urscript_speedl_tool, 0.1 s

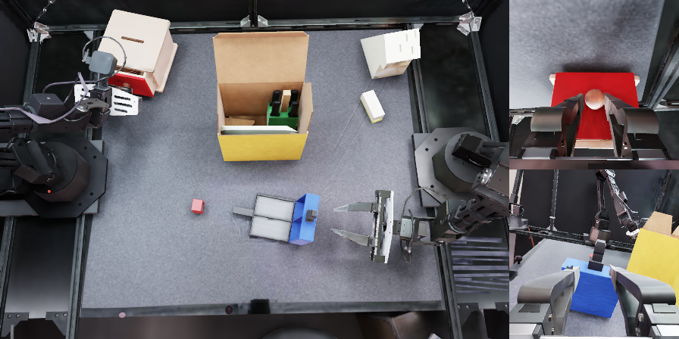R 166 885 149, -99 -7 10, 11 -21 97, 35. L -335 951 493, 15 74 66, -98 1 21, 24. Camera 1010, -1 96 29, 100 1 0

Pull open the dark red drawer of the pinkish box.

speedl(in_tool([-0.020, 0.109, -0.024, -0.40, -0.38, -0.52]), a=5) # right
rq_move(86) # right
speedl(in_tool([0.060, 0.000, -0.055, 0.00, 0.00, 0.00]), a=5) # left
rq_move(255) # left
